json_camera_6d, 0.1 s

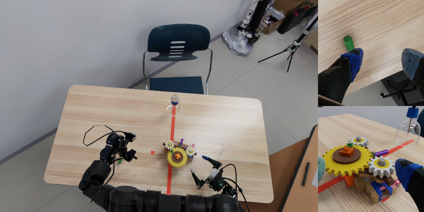R 185 276 1109, -69 -66 31, 73 -61 31, 79. L -162 261 1173, 16 54 83, 84 36 -40, 45. Camera 1249, 1 -44 -90
{"right": {"position": [0.185, 0.276, 1.109], "rotation": [0.011, -0.439, -0.898, 0.726, -0.615, 0.309], "gripper": 0.079}, "left": {"position": [-0.162, 0.261, 1.173], "rotation": [0.513, -0.761, 0.397, 0.844, 0.361, -0.398], "gripper": 0.045}}

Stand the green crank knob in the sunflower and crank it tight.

{"right": {"position": [0.186, 0.276, 1.109], "rotation": [0.011, -0.439, -0.898, 0.726, -0.614, 0.309], "gripper": 0.080}, "left": {"position": [-0.199, 0.264, 1.190], "rotation": [0.441, -0.752, 0.489, 0.889, 0.293, -0.352], "gripper": 0.046}}
